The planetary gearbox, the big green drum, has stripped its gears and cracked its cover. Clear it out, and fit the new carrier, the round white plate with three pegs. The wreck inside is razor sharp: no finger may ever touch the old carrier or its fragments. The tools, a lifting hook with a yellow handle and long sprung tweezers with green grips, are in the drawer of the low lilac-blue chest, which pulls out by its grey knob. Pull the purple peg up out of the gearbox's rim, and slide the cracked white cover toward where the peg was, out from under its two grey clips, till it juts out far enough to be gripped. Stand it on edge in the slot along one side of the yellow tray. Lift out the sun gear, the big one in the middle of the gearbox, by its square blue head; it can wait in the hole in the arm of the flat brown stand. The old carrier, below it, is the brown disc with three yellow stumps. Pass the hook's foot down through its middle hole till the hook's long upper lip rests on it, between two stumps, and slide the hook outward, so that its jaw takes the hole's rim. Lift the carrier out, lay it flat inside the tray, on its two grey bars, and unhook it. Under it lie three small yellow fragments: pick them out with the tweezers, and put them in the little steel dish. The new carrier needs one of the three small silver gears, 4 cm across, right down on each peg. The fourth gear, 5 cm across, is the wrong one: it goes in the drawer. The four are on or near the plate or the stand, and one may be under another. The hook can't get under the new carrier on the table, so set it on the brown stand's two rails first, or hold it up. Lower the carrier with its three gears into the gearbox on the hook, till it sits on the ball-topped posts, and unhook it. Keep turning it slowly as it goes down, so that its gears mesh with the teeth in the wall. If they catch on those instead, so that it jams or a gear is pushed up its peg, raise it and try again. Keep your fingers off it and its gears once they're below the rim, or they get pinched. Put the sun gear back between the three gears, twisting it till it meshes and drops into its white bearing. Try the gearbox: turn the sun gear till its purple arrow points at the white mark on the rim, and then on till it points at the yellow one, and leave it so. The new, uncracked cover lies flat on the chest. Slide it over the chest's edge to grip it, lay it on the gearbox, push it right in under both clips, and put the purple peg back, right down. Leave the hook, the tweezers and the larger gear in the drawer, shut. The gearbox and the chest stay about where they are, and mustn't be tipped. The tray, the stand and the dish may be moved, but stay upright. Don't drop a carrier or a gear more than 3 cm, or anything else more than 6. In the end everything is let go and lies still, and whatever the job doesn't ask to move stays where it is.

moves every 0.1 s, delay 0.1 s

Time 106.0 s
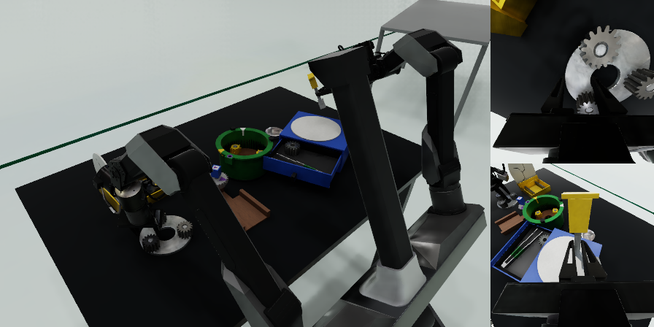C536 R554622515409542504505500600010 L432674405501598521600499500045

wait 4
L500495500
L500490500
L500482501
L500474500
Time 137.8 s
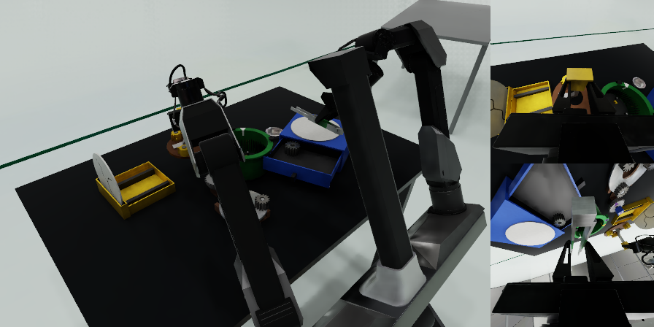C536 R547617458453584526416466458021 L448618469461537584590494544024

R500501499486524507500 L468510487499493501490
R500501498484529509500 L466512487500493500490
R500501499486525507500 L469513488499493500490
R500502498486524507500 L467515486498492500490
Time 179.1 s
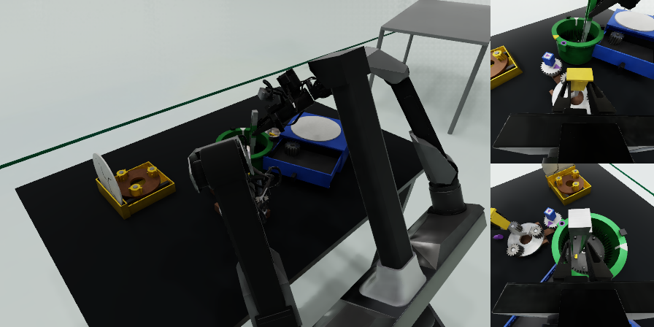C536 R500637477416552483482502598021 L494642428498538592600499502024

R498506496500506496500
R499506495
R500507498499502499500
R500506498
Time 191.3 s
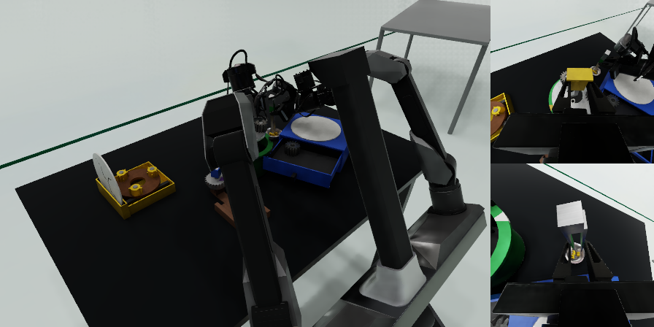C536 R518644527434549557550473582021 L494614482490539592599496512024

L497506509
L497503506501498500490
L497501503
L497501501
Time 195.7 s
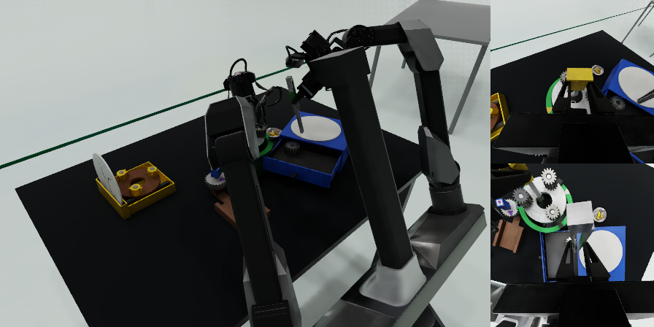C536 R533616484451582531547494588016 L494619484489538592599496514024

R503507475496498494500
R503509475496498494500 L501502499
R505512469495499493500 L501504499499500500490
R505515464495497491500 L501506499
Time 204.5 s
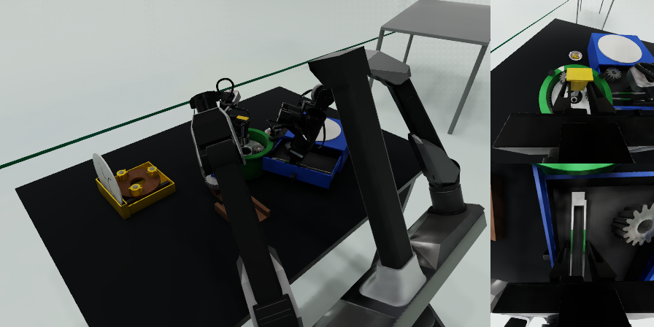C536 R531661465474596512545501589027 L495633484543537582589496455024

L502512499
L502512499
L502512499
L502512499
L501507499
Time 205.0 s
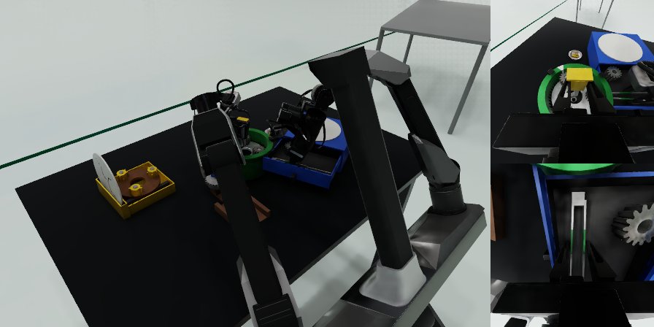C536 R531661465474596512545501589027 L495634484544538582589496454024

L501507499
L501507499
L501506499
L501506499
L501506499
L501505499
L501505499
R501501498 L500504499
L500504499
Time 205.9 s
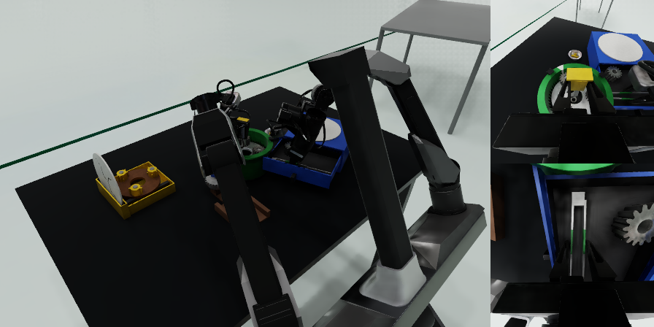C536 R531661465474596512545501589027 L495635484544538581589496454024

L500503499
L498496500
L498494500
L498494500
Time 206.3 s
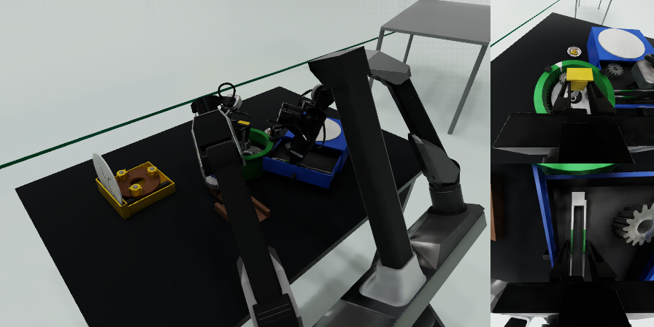C536 R531661465474596512545501589027 L496638484545539580588495453024

L499497500502502500490
L499501499502504500490
L499504500502505500490
L499507501502505500490
L500510501501505500490
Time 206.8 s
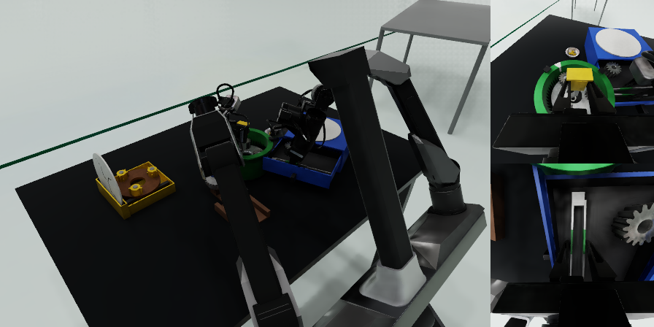C536 R531661465474596512545501589027 L495638484549537579586495449024

L501512501501505501490
L502514501501504502490
L502515500501502502490
L501513500
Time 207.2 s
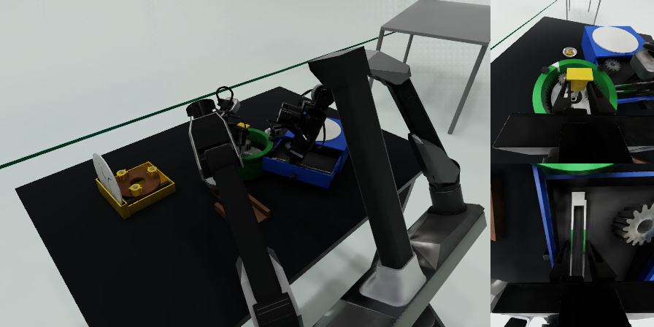C536 R531661465474596512545501589027 L496640483553536577583498444024

L501513500500500502490
L502514499501500503490
L501514499500500503490
L500513499
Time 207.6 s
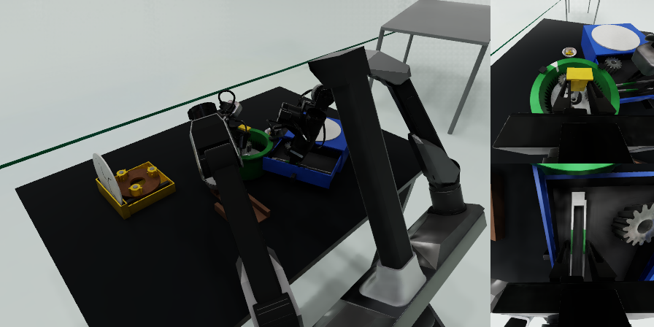C536 R531661465474596512545501589027 L497641483553535578583501444024

L500512500
L500512500
L500512500
L499512500
L500511500
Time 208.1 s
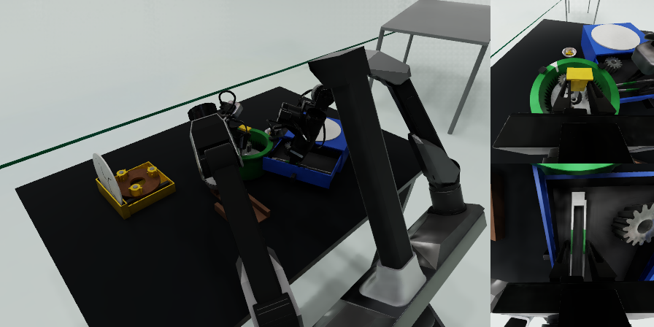C536 R531661465474596512545501589027 L497641483553535578582502443024

L500510500
L500509500
L500507499
L500506499
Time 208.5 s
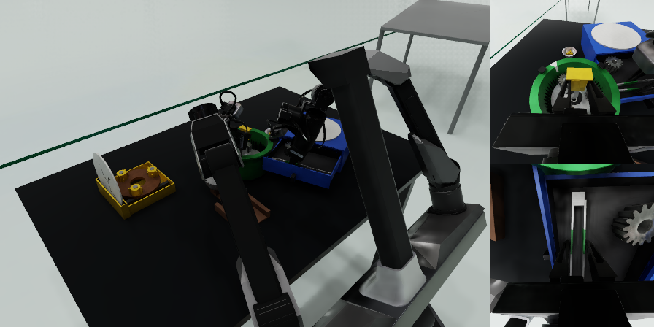C536 R531661465474596512545501589027 L497642484553535578582502443024

L500505500
L500504500
L500504500
L500504499
L500503499
L500503499
L500502500
L500502499
L500502499
L499502499
L500502499
L500502500
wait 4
L503501497
L505501495500500499490
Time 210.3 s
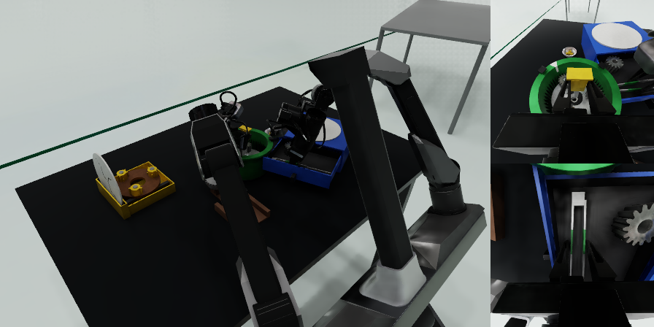C536 R531661465474596512545501589027 L497642483552535578582503443024

L507500494
L508499494500500498490
L510499494
L512499493500501497490
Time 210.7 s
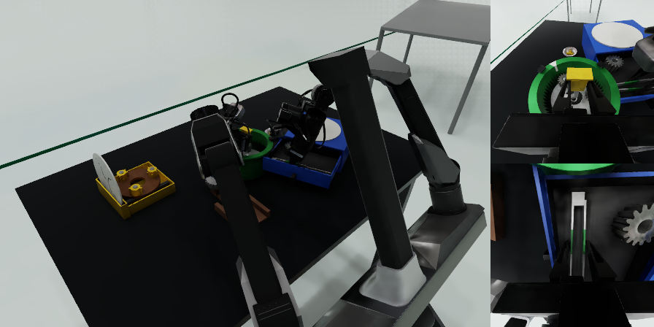C536 R531661465474596512545501589027 L498642482550534579583505445024

L510499494500502497490
L509499496499502497490
L508499497499502497490
L508499497499502497490
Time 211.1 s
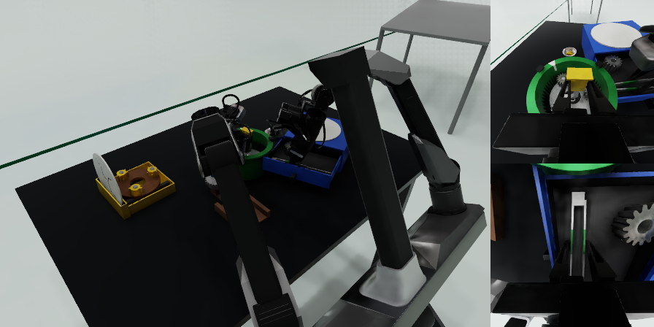C536 R531661465474596512545501589027 L498642481550533580584505446024

L508499497499502497490
L508499497499502497490
L507500498
L505500499
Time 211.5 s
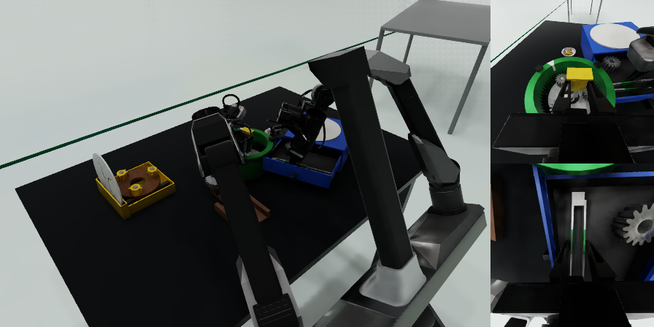C536 R531661465474596512545501589027 L499642481551533579584503445024

L503500499
hold
hold
hold
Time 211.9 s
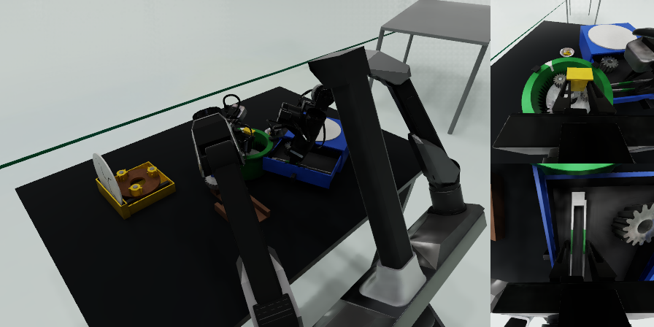C536 R531661465474596512545501589027 L500642481552533579583502444024

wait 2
R501489498
R500477499
R497466501500497503500
R492459503499495507500
R492461505498491511500
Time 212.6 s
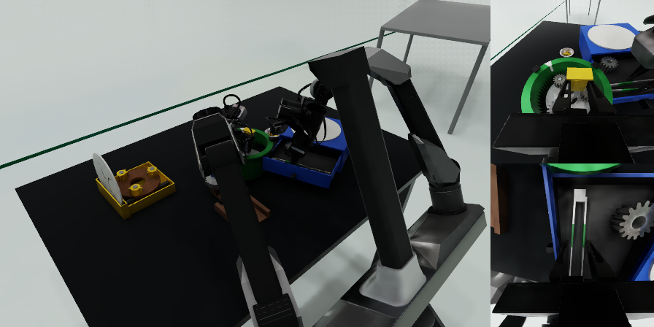C536 R532654464476597509540501591028 L500642481552533579583502444024

R490463507497488515500
R491467509496488516500
R491468512497489516500
R491469512498489516500
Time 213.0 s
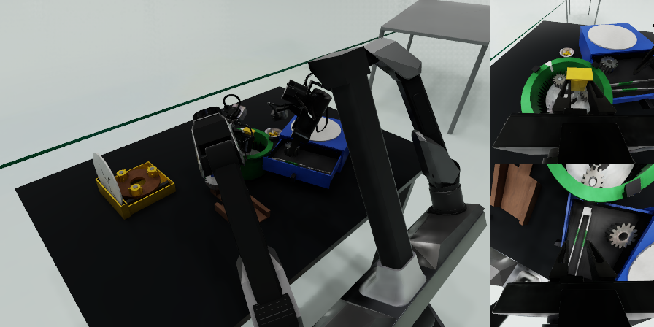C536 R528645464459591496519513597028 L500642481552533579583502444024

R491469511498488517500
R491471511498488517500
R492471512498489516500
R492472511498489516500
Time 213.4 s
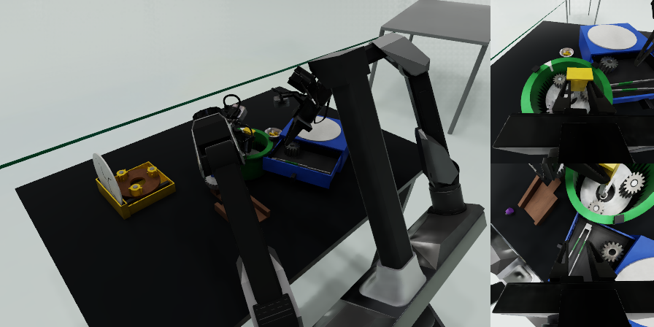C536 R525638466445581481496521598028 L500642481552533579583502444024

R491473511499489516500
R491473511499489516500 L500494500
R491473511499489516500 L500487500
R492475510499489516500 L499476501
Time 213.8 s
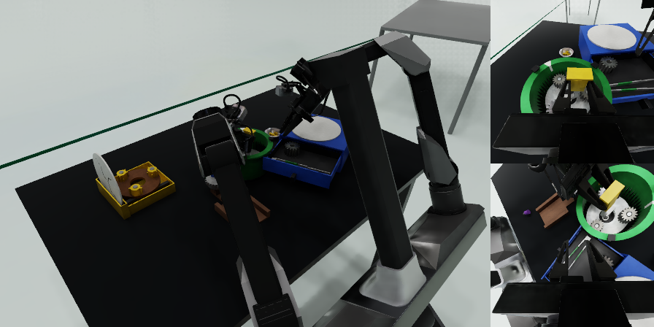C536 R522630469434567465473522594028 L501642480553534578583500444024

R493477509499489516500 L497466502
R493483508500490514505 L495453504505499502490
R494485507500492512505 L495443503506500502490
R495487505500493510500 L496440503508500502490
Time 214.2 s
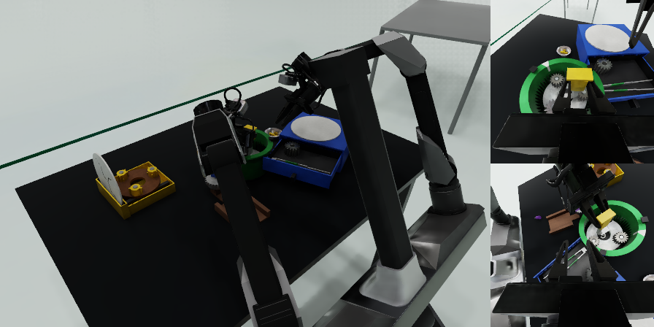C536 R519624471429553453455518587032 L502635479554539575582495443024

R495487504499491512500 L494441505509499503490
R495486503498489514500 L493442504508498502490
R495489504498489515500 L496449495511500500490
R495491503498489515500 L498457487514502498490
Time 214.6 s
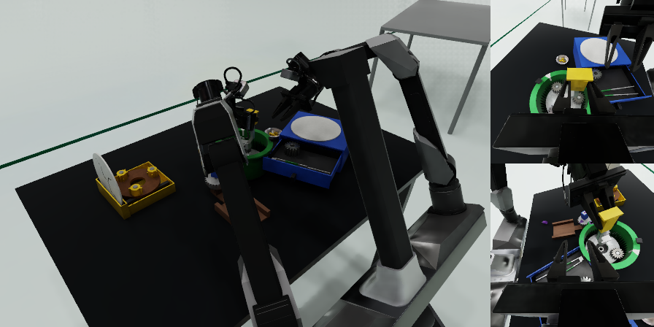C536 R518620471429536439439511578032 L502621479555535575581496442024

R496494502499491512500 L501467476513504496490
R497496501499493510500 L500471474513503497490
R498496500499495508500 L498473476512502498490
R498496500500496506500 L497474480511501499490
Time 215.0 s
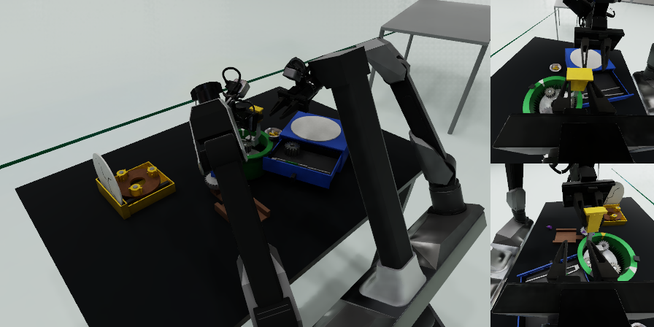C536 R517620471432524430429505570032 L506618470563524573576494436024

R498495500501498504500 L494477490509500501490
R497496499 L494478492509499502490
R496497497501499502500 L495479492509500501490
R496496496501499503500 L496479491509500501490
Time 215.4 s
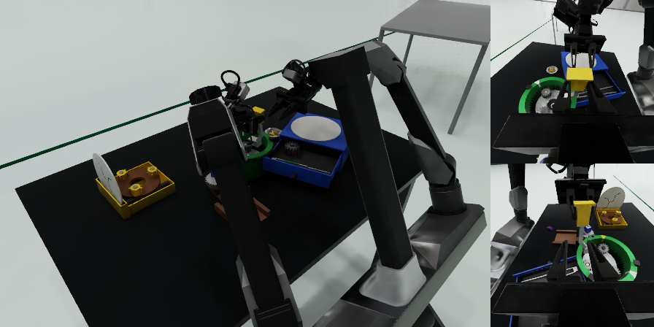C536 R516620471433522429428503569032 L507616465566520573575495434024

R496497495 L495480493508499501490
R497495495 L495480493508499501490
R497495496 L495480494509499501490
R497495496 L495480494509500501490
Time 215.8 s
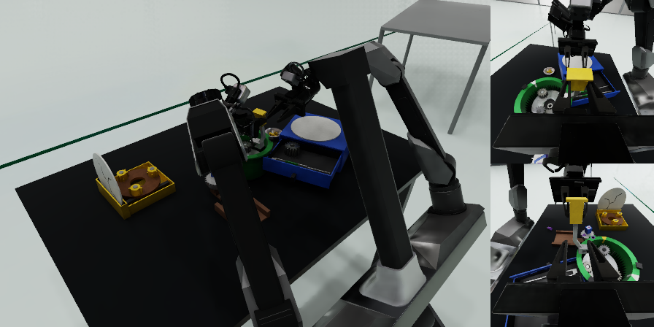C536 R515621470434521428427502568032 L508616462567517572574494433024

R497495496501499502500 L495480495508500501490
R498495497 L494481498508498502490
R498494499 L493482501508498503490
R499493499 L493482501507498503490
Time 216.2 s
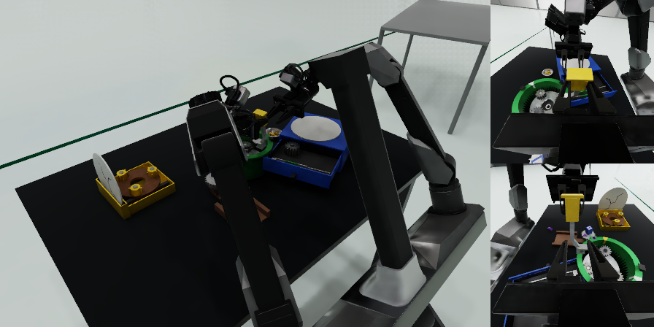C536 R514622469434521428427503568032 L509615460568515572573494432024

R500493499 L494483502506498503490
R500493499 L493482502507498503490
R500493499 L495486501505499502490
R500495499 L496492501503499501490
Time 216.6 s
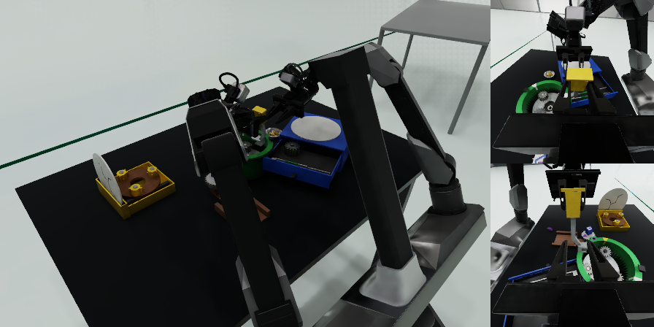C536 R514621469434521427426502567032 L507612460567513573574498433024

R500497500 L498497501
hold
hold
hold
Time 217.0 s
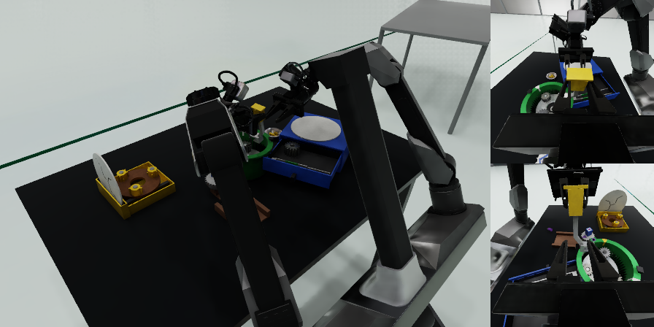C536 R514621469434521428426501568032 L507611461567513573574499433024

hold
R494499492501500500500
R490499486502500500500
R491498487
R493501490
R492502491500500499500
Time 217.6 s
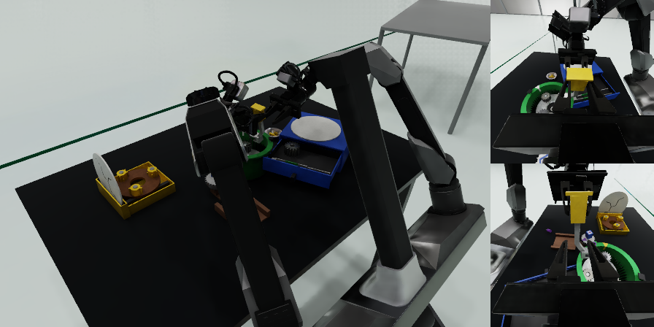C536 R510620464434522428426499568032 L507611461567513573574499433024

R493503491
R495502495
R495504496
R494505495
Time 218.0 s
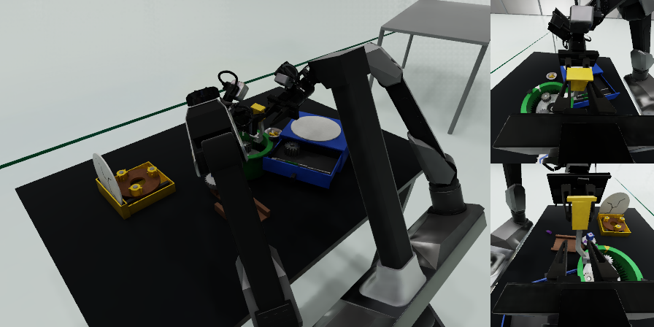C536 R509619462434523428426499567032 L507611461567513573574499433024

R494505494
R494505494
R495505494
R497505496500499499469
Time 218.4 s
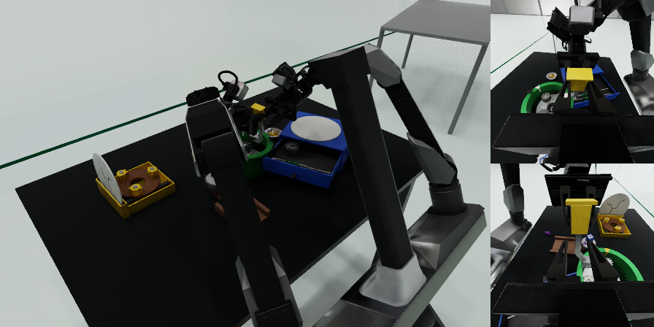C536 R507620460434522428426498568032 L507611461567513573574499433024

R498505499500499499469
R498504500500500499482
R499504499499500499491
R500504499499500500491
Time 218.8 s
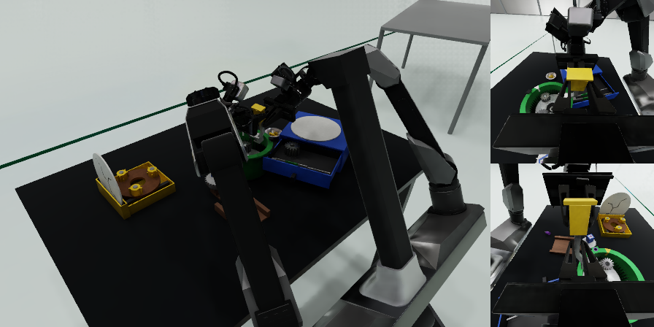C536 R506620460434523428426499567010 L507611460567513573574499432024

R499503499499500500491
R500503499
R500502500
R500502499
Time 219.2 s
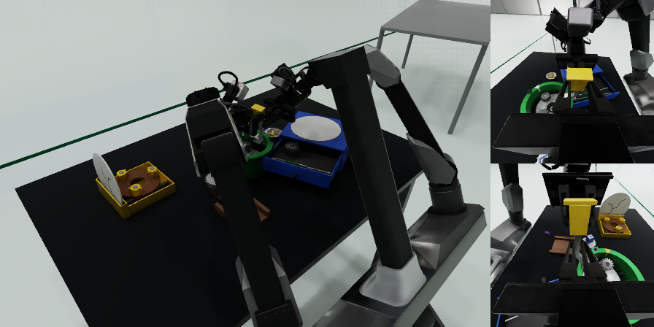C536 R506620460434523428426498568010 L507611460567513573574499432024

R500502500
hold
L500499500501500500523
L500499500501500500523
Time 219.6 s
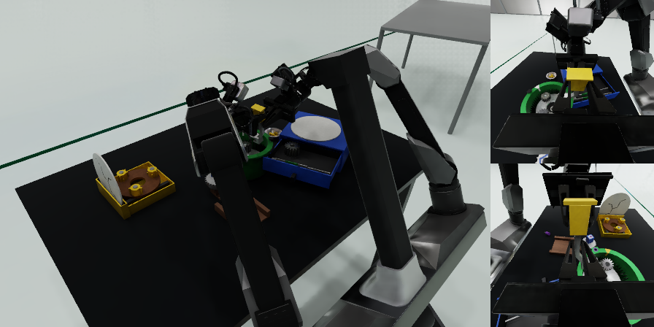C536 R506620460434522428426498568010 L507611461567512573574500433027

L501500500500500500518
L502502498
R500498501 L501502498
R500497500 L501502499
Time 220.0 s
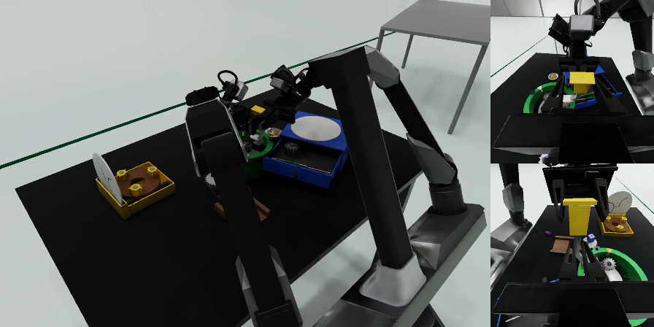C536 R506621459434523428426500567010 L506610461566512574575501433045

R500498500 L501502499
R500498501
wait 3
R508497508
R515495516
R516494519502504495491
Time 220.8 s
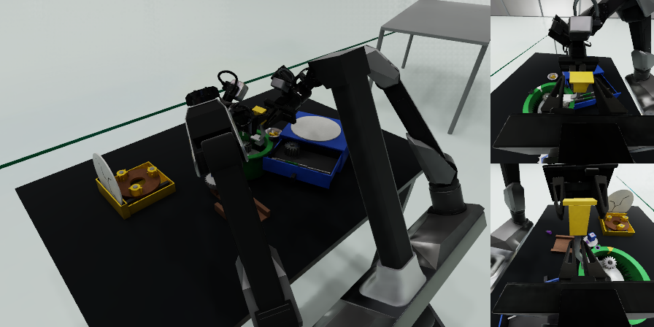C536 R509622462435523428426501567010 L506610461566512574574501433045

R514492515503508491491
R513493509503510488491
R513494507503511486491
R513497504503511486491
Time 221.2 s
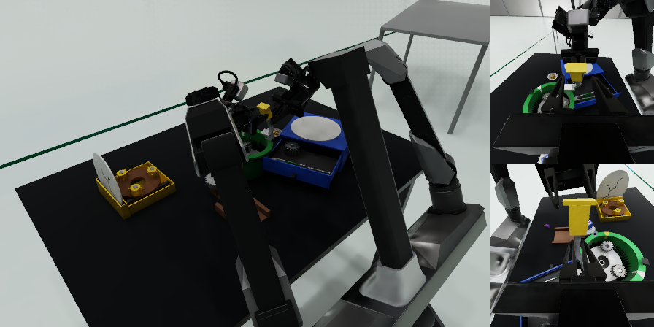C536 R514622467432539438437511577010 L506611461566512574574501433045

R513497501503510486491
R514500500503510486491
R515501500503511486491
R516502499503511486491
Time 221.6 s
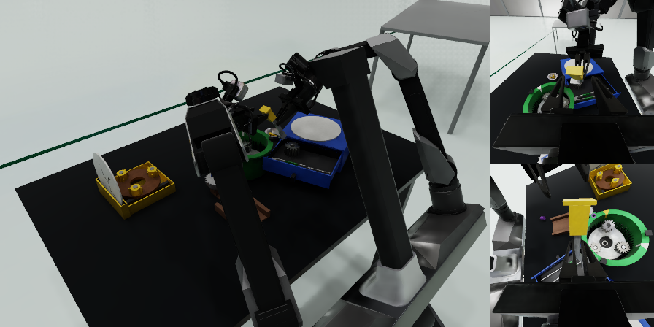C536 R518625468433557452454520587010 L506611461566512574574501433045

R517502498503511485491
R517503498503511485491
R517504498503511486491
R517505498503511486491 L492499492
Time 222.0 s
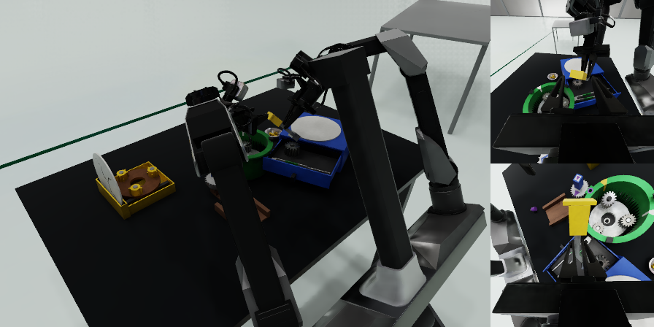C536 R525628468441574466475523594010 L506611461566512574574501433045

R518506497502511486491 L484497484
R518507496502511486491 L476497479499498501500
R518508496503511485491 L474497477499497502500
R518509496503510485491 L472507483495492504500
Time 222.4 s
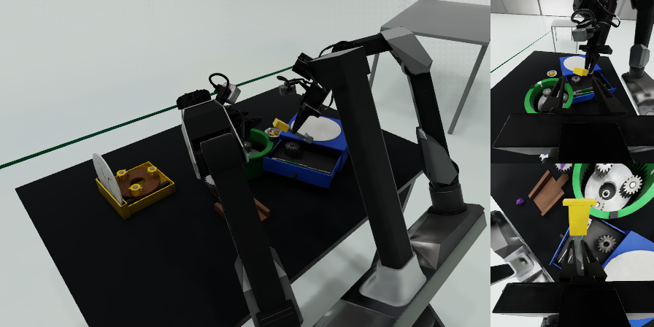C536 R533632468455587479498523597010 L500611453566513574574499433045

R516510496503510486491 L470517489491488506500
R509506497502506492491 L480513494493492505500
R508507497502505492491 L481516496494492505506
R511510498502509489491 L477523498492490506506
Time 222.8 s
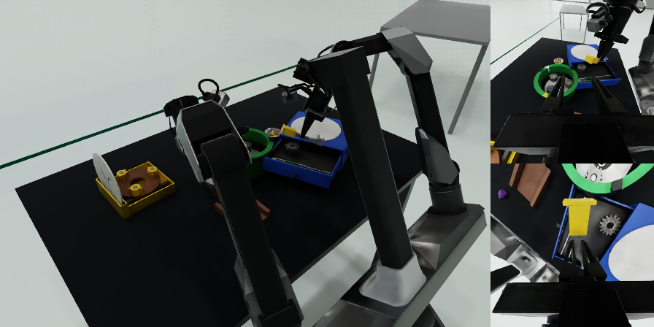C536 R538635468466593487513518598010 L491616450556525579582497443047

R509509497502507490491 L479522498493491505500
R509510497502506490491 L479523499492491504500
R510512497503508489491 L476528499491490505500
R508511497502507490491 L479526500492492505500
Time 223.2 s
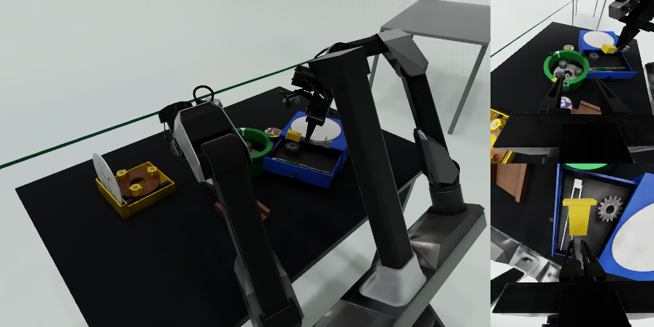C536 R543639467479598494528511595010 L482625449543537582589498455050

R506511497502506491491 L483526500492492504500
R506511498503507491491 L484525500492492504500
R506511497502505492491 L486523500493493504500
R504510497501504493491 L488519500494495503500
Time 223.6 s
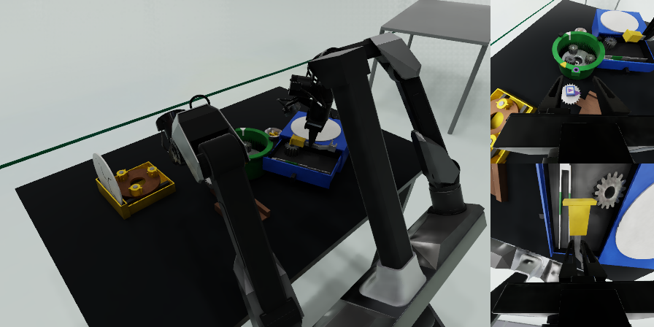C536 R545643466491600499538505593010 L477634449532548582593499464050

R502505499501502496491 L493511500497497502500
R500506499501501498491 L495510501498498501500
R501507499501501498491 L497510501
R501508499501502498491 L497512501498498501500
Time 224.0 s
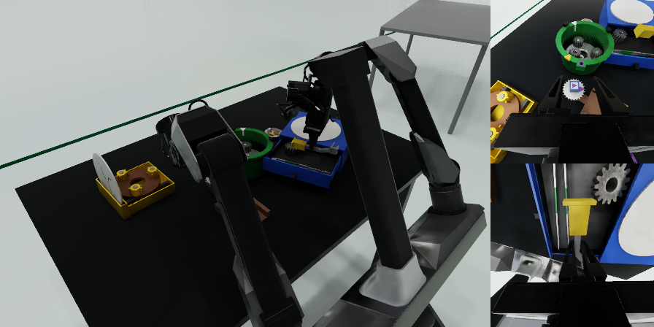C536 R546645466495600500541502591010 L475638449530551581594499466050

R501508499 L497512501498498501500
R501508500500501498491 L498510502
R501507500 L498509501499499501500
R501508500501502498491 L498510501
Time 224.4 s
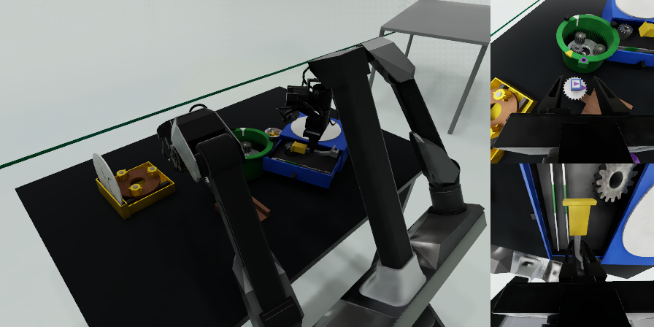C536 R547647466497600500542501591010 L474642450528552581595499468050

R500505500 L498507501499499501500
R500503500 L498504501
L499502501
hold
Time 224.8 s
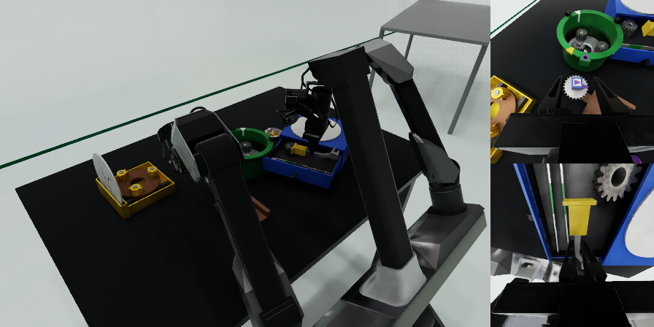C536 R547649466498600501543500590010 L474643450527553580595499469050

hold
hold
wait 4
R498508502 L501508502
R496515504501501500491 L502515504
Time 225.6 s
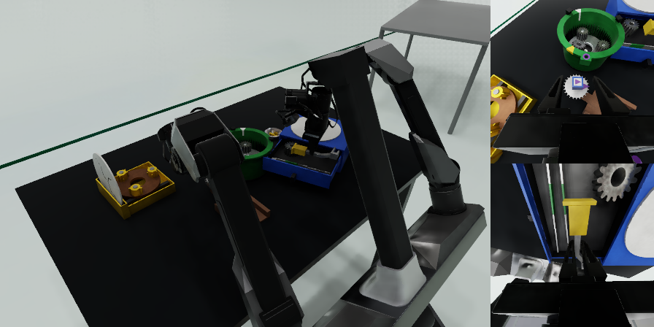C536 R546649466497600502544500590010 L473644450526553581595500469050

R498513503 L502514502
R500512501 L503513501
R500512501 L502509502
R501512501 L502508502
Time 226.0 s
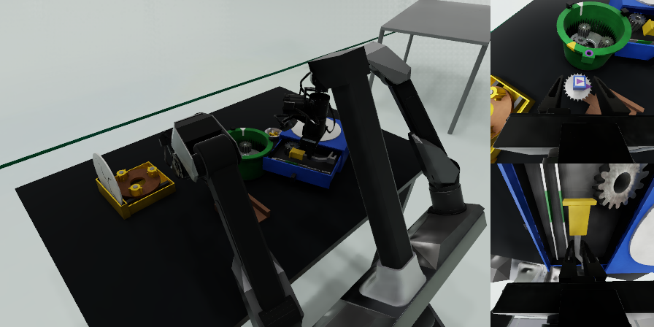C536 R545655467498600503545499589010 L474648451526553581595500469050

R501511500 L503508502
R501507500 L502506501
R501505500 L502505501
R500505500 L502506502
